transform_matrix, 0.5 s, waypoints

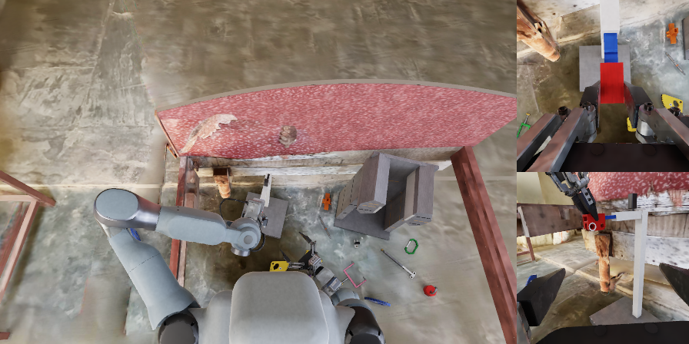R 286 -97 353, 77 64 0, 64 -77 0, 101. L 381 22 406, 46 -14 -88, -28 -96 1, 24. Camera 53 30 1549, 40 -1 -91, -1 -100 0
right matrix: 0.004 0.644 0.765 0.286 0.001 -0.765 0.644 -0.097 1.000 -0.002 -0.003 0.353; gripper: 0.101
left matrix: 0.845 -0.276 0.458 0.381 -0.236 -0.961 -0.145 0.022 0.480 0.014 -0.877 0.406; gripper: 0.024

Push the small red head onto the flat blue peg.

right matrix: 0.004 0.643 0.766 0.286 0.001 -0.766 0.643 -0.097 1.000 -0.002 -0.004 0.353
left matrix: 0.845 -0.275 0.459 0.397 -0.235 -0.961 -0.143 0.019 0.481 0.013 -0.877 0.406; gripper: 0.000
